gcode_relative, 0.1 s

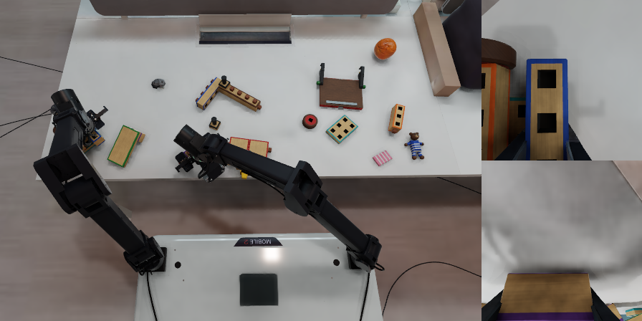R 337 202 17, 36 32 -88, -65 76 1, 63. L 408 552 51, 36 35 -87, 71 -71 1, 31. Camera -42 57 907, 36 -1 -93, -1 -100 1

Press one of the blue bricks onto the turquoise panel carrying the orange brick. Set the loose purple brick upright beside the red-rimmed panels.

T1 G91 G1 X0.3 Y0.5 Z0.0 A0.0 B0.0 C0.0 S21.9
T2 G91 G1 X0.0 Y0.0 Z0.0 A0.0 B0.0 C0.0 S0.0
